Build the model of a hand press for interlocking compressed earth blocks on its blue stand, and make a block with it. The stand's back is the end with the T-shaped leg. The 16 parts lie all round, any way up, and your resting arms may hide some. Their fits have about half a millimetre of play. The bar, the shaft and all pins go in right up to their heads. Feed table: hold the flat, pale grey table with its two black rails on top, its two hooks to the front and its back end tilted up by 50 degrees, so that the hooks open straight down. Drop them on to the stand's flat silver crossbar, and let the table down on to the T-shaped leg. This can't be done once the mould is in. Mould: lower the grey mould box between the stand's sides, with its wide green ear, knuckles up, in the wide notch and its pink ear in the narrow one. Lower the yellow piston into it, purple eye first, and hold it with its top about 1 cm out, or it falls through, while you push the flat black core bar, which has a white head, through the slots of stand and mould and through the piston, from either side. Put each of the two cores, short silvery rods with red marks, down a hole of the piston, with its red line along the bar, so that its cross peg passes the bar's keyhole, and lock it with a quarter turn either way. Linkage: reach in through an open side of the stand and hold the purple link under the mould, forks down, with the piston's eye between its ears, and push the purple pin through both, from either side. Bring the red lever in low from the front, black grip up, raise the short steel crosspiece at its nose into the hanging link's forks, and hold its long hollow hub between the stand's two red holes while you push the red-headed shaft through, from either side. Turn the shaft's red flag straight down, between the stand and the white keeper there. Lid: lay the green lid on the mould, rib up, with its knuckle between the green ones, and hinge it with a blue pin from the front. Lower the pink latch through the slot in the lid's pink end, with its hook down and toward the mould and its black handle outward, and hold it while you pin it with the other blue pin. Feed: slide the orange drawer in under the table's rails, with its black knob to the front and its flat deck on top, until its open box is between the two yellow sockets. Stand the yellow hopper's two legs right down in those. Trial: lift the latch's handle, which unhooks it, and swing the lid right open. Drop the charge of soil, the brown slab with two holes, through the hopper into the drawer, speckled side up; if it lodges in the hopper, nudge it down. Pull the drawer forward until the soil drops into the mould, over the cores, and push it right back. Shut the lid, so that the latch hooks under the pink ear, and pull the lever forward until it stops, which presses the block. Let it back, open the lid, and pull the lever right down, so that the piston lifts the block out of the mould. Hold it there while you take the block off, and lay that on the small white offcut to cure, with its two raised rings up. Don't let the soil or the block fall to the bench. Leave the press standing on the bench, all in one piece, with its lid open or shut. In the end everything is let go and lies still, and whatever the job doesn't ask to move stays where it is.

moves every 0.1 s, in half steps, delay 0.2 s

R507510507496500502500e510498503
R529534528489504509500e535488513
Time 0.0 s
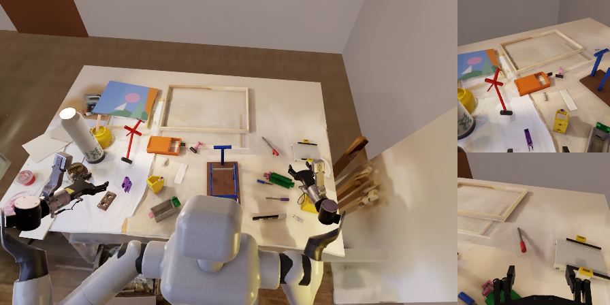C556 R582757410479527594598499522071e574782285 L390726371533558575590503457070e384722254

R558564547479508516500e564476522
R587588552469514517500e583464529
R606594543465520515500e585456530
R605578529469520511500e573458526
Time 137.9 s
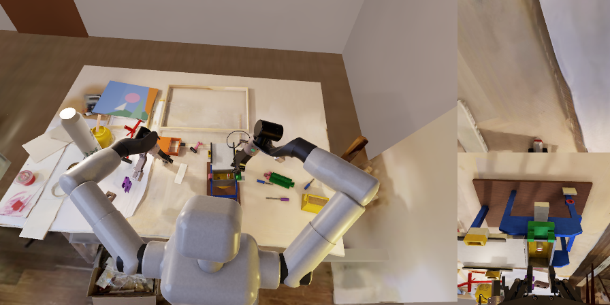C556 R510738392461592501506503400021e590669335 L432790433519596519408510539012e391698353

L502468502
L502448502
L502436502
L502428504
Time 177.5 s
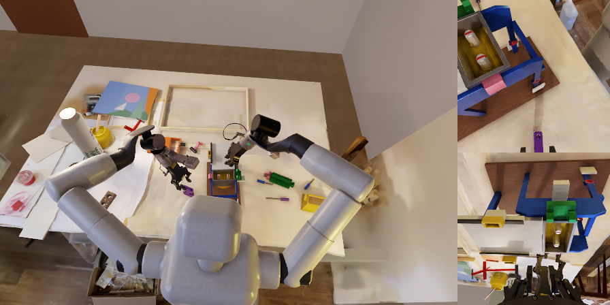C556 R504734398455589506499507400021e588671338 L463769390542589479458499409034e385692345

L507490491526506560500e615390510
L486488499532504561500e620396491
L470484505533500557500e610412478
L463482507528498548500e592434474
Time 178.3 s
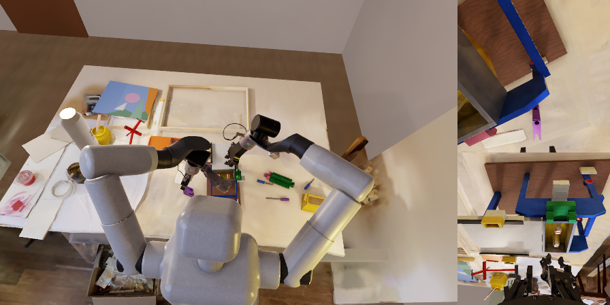C556 R504734398455589506499506400021e588671338 L463763389477597510457500410034e421659345

hold
hold
hold
hold
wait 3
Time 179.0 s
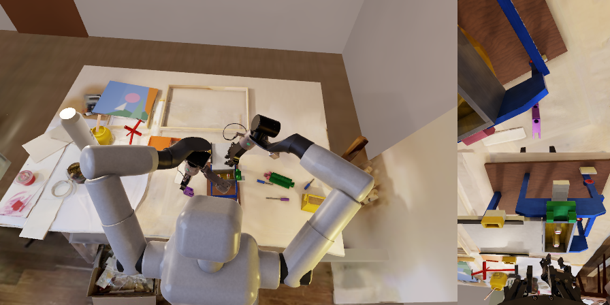C556 R504734398455589506499506400021e588671338 L463763389476597511457500410034e422659345

L498508500
L496514500
L494524501
L494528501e474532528
L492530501500498498500e469540531
L498534496
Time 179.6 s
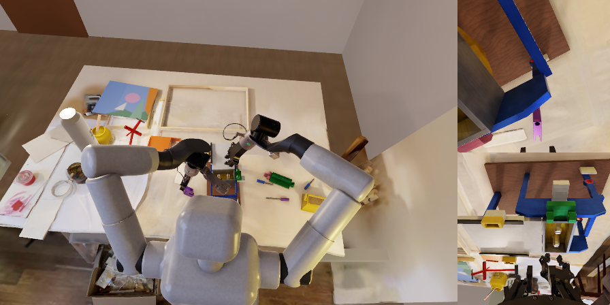C556 R504734398455589506499506400021e588671338 L462766390475596512457501410034e421660346

L496532498
L494528499
L492526501e480534522
L492526501e476538524
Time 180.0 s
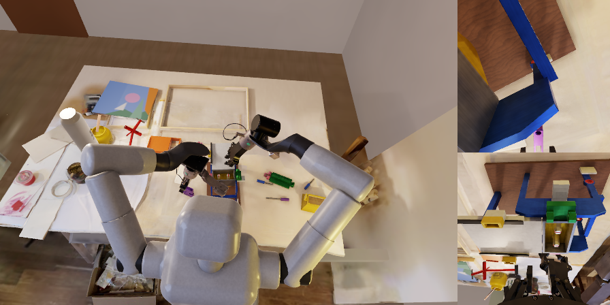C556 R504734398455589506499506400021e588671338 L461772391477596512458501409034e418666351

L500522496496498498490
L502514496498500498490
L502504500500500498493
Le490510505
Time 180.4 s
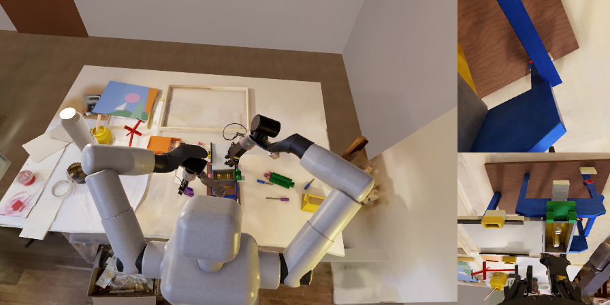C556 R504734398455589506499506400021e588671338 L459776391476596511458500409029e415670354

L502500500500500500482e492510505
L502502498498498500482
L502502498498500500488
L502502500500500498493
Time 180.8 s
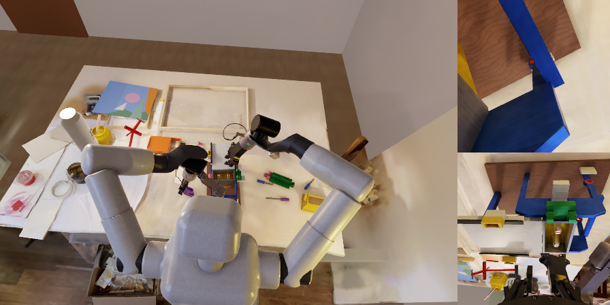C556 R504734398455589506499506400021e588671338 L459777391476596512458501409016e414672354

L502500500500500498493
L502500500500500498493
L502498498
L502494498
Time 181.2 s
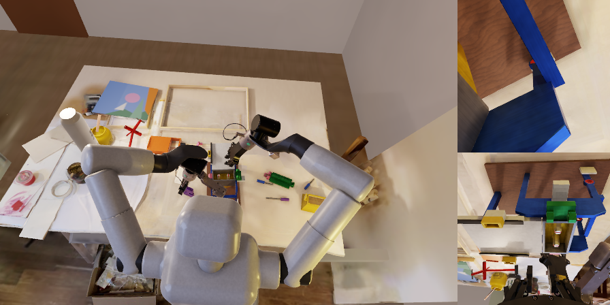C556 R504734398455589506499506400021e588671338 L459777391476596512458501409014e414672354

L502480500
L502468500
L504454502
L504446504
L505452506
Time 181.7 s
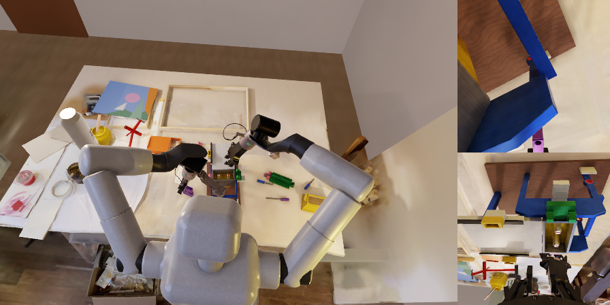C556 R504734398455589506499506400021e588671338 L459773390476596511458500409014e413670353

L503464506
L502480502
L502490502
L502496502
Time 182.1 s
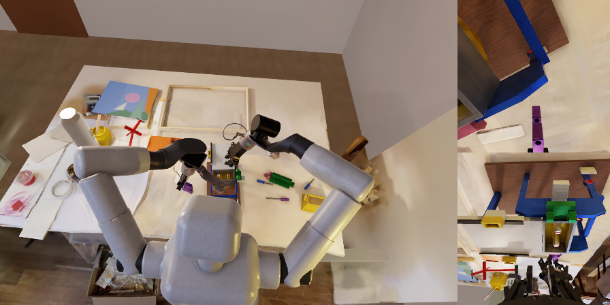C556 R504734398455589506499506400021e588671338 L459765391476596512458500409014e413666349

hold
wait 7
R496498502500500504500e502502500
R483492508501502510500e504508504
R467484515500504520500e509516507
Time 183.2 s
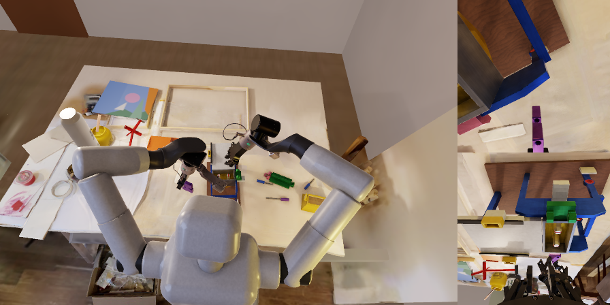C556 R503734398455589506499507400021e588671338 L459764391477597512458501409014e412666349

R452472524501508532500e513524511
R445460535502514542500e519532512
R444448545500520548500e521540512
R449436559497526553500e521546514
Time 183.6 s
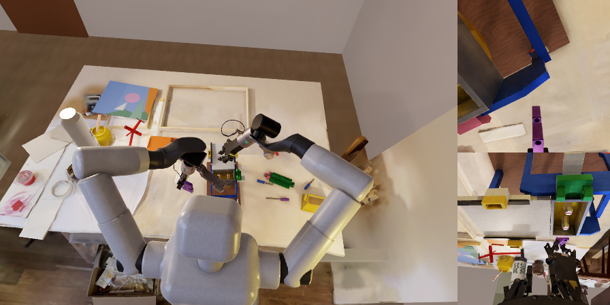C556 R495730402441580509494507400021e590674340 L459764391477597512458501409014e412666349

R463426574495532557500e523550514
R484420588492540561500e525554512
R509422602488548561500e527556508
R538432613481552558500e527558506
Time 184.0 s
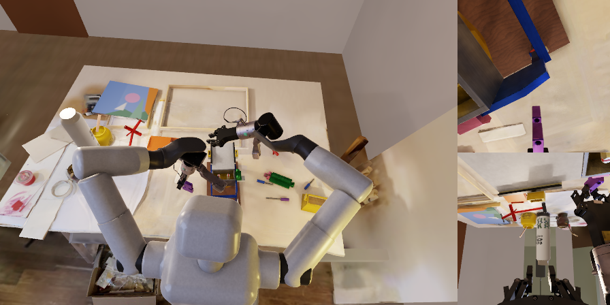C556 R486716415418552523472499404021e594683342 L459764391477597512458501409014e412666349

R565446619477556556500e524558504
R591466620471558553500e526558498
R611492612466558549500e526556496
R624514603462558546500e523554492
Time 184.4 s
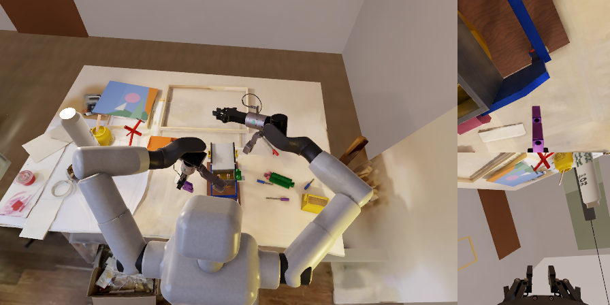C556 R494702438417523551444469423021e599694343 L459764391477597512458501409014e412666349

R626538587459554540500e521550490
R623552569459548534500e519544488
R613562550461542530500e517538486
R600562535464534525500e515532487
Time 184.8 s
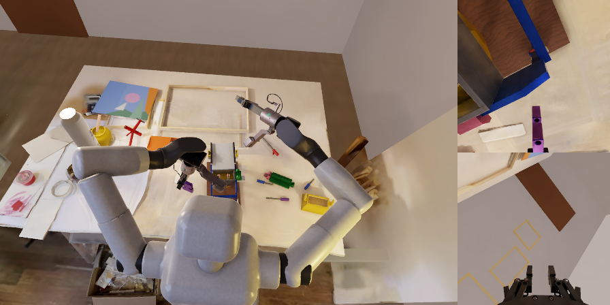C556 R515704456434517573436437456021e603703342 L459764391477597512458501409014e412666349

R580556521470526521500e513526489
R559542513477520516500e509520491
R535526507487512509500e505512493
R516510505496506502500e502504498
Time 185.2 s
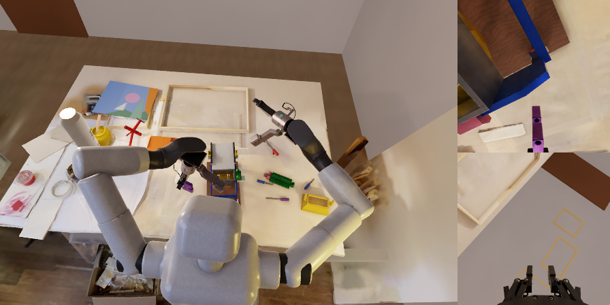C556 R535717463451527582443418493021e606710340 L459764391477597512458501409014e412666349

R508502503
R506500501
hold
hold
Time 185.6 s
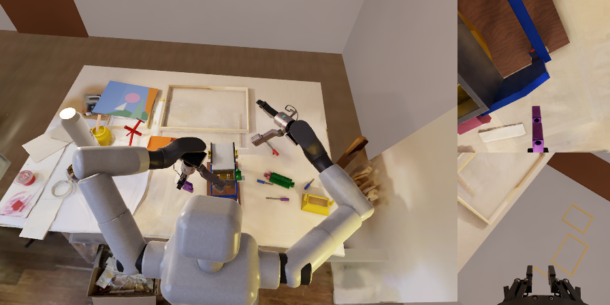C556 R538720464453529583445417498021e607711339 L459764391477597512458501409014e412666349

R512508499496504502500e504504496
R537534493485510509500e513512485
R568568480471520517500e523524470
R599602461458528522500e534532453
R613630436446532525500e539536438
R620648405436536528500e541534426
